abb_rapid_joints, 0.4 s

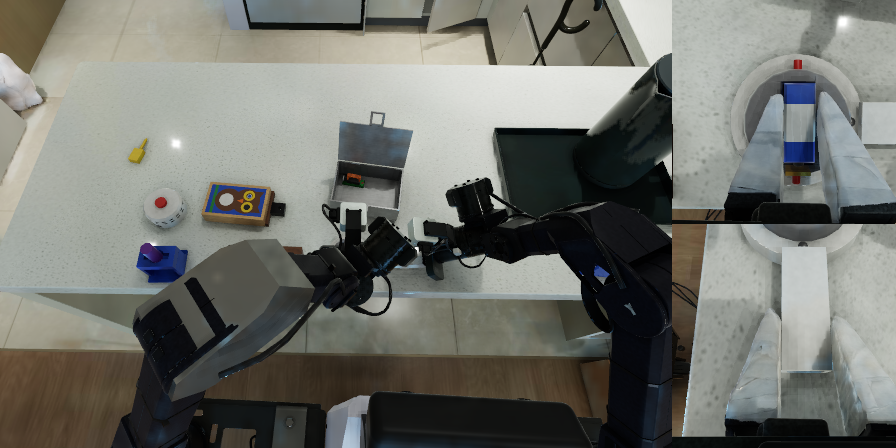R joints 25 130 -63 -9 46 -54, 331 -30 16, -3 82 -58, 100 4 0, 26. L joints -49 120 -66 6 31 -42, 333 61 42, 60 1 -80, 2 -100 0, 16. Camera 72 74 691, 43 2 -90, 4 -100 0
T_ROB_R: MoveAbsJ [24.9,130.3,-63.0,-8.9,46.4,-54.1], vmax, fine, tool0;
T_ROB_R: g_MoveTo 25.7;
T_ROB_L: MoveAbsJ [-49.2,120.3,-65.6,6.1,30.5,-42.4], vmax, fine, tool0;
T_ROB_L: g_MoveTo 16.1;

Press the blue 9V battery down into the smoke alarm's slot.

T_ROB_R: MoveAbsJ [25.0,130.3,-63.1,-7.9,45.9,-53.8], vmax, fine, tool0;
T_ROB_R: g_MoveTo 0.0;
T_ROB_L: MoveAbsJ [-49.1,121.4,-64.5,4.1,30.4,-42.5], vmax, fine, tool0;
T_ROB_L: g_MoveTo 0.0;
